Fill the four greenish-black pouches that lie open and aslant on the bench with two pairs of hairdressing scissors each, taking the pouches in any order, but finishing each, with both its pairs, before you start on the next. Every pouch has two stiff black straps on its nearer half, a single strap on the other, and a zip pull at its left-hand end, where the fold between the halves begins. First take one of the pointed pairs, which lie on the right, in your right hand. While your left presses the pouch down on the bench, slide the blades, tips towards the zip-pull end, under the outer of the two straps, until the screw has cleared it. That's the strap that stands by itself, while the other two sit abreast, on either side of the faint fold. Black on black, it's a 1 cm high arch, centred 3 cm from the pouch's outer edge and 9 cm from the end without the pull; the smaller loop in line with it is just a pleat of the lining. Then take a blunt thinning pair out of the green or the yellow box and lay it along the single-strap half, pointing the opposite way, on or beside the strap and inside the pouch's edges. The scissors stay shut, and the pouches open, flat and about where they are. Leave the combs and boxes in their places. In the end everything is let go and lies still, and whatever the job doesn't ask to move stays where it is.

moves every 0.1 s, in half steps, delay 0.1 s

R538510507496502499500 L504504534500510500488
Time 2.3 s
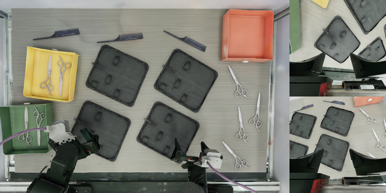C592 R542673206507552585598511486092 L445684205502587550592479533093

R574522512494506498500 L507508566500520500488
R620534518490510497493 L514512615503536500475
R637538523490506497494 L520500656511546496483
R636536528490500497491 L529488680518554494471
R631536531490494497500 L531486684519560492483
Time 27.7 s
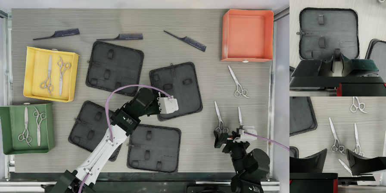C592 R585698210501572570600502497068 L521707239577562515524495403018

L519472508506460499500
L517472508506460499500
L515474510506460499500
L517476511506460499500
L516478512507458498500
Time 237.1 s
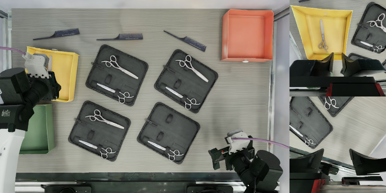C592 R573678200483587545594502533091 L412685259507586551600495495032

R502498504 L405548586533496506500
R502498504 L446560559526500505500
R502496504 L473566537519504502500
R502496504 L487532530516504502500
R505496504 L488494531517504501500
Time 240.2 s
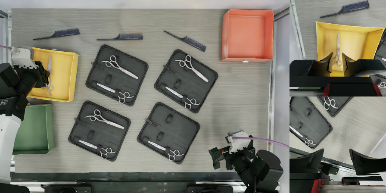C592 R574678201483587546595501532091 L399697271504576565600498496032

L507564488496506499500
L507568485494504498500
L505570487493504499500
L505566487493504499500
L504564485490504500500
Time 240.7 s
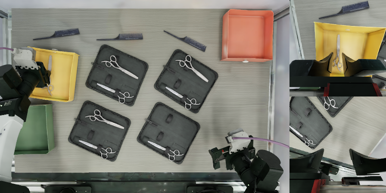C592 R574678201483587546595501532091 L400700271504574567600499495032

L505562484488502499500
L505562481487502497500
L506562479487502497500
L505562481487502497500
L506558479487502497500
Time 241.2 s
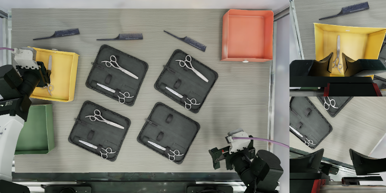C592 R574678201483587546595501532091 L400703271505575566600498495032

L504538485491502498500
L502512494
L501502496
L501504496
L499502494
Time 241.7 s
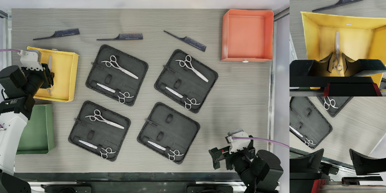C592 R574678201483587546595501532091 L400707270506576564600498494032

L501504493
L501504493
L501504493
L501504493
L501504493
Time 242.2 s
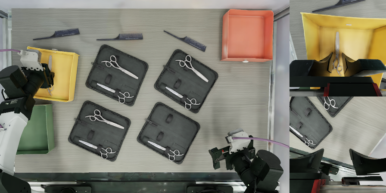C592 R574678201483587546595501532091 L400707270506576565600498493032

L501504493497500500467
L501504493497500500467
L498504493496498502479
L498504493496498502489
L498504493496498502489
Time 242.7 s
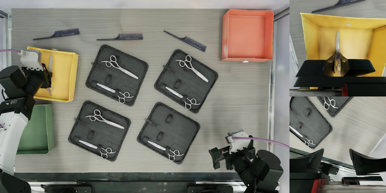C592 R574678201483587546595501532091 L401707270507576565600497493012

L498504493496498502489
L498504493
L498502493
L498502493
L498502493
L498502493
L497502495
L497502495
L498500496
R521500499500506500500 L498474499
R541498499500512500500 L499446502
R558498500500516500500 L499418507
R564496499500516500500 L502388517
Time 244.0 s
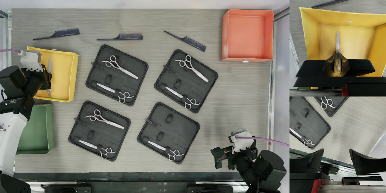C592 R579678201487587547597501526091 L400707266505580559600498495012

R560496498502514501500 L502356530512502497490
R558496497500512503500 L502326542520502498490
R555496498500512503500 L536310536527518498490
R552496498500510503500 L570308521530532498490
R530498498 L622350494527554498490
